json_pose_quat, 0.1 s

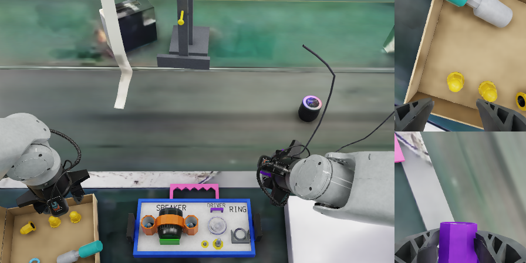R 423 -177 104, 57 23 -79, 80 -38 46, 33. L 338 304 84, 0 1 -100, -47 88 0, 41. Camera 0 11 855, 58 -1 -81, 0 -100 1
{"right": {"position": [0.423, -0.177, 0.104], "rotation": [0.077, 0.769, 0.550, 0.315], "gripper": 0.033}, "left": {"position": [0.338, 0.304, 0.084], "rotation": [0.001, -0.243, 0.970, 0.003], "gripper": 0.041}}

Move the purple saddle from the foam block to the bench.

{"right": {"position": [0.443, -0.165, 0.100], "rotation": [0.017, 0.780, 0.499, 0.377], "gripper": 0.000}}
